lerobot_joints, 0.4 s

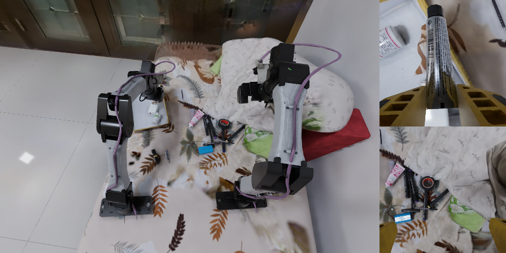R joints -12 78 98 -82 -6 -10, 283 -275 317, 48 -1 -88, -1 -100 0, 94. L joints -11 125 100 -40 4 4, 509 119 81, 41 -15 -90, -29 -96 3, 30. Camera -179 -8 868, 54 -3 -84, -5 -100 0
{"right_j1.pos": -12.3, "right_j2.pos": 78.1, "right_j3.pos": 98.5, "right_j4.pos": -82.3, "right_j5.pos": -5.5, "right_j6.pos": -10.3, "right_grip.pos": 100, "left_j1.pos": -11.1, "left_j2.pos": 124.7, "left_j3.pos": 100.1, "left_j4.pos": -39.8, "left_j5.pos": 4.0, "left_j6.pos": 4.5, "left_grip.pos": 31}

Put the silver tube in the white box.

{"right_j1.pos": -12.3, "right_j2.pos": 78.1, "right_j3.pos": 98.5, "right_j4.pos": -82.3, "right_j5.pos": -5.5, "right_j6.pos": -10.3, "right_grip.pos": 100, "left_j1.pos": -10.2, "left_j2.pos": 131.9, "left_j3.pos": 103.2, "left_j4.pos": -36.3, "left_j5.pos": -1.4, "left_j6.pos": -3.6, "left_grip.pos": 28}
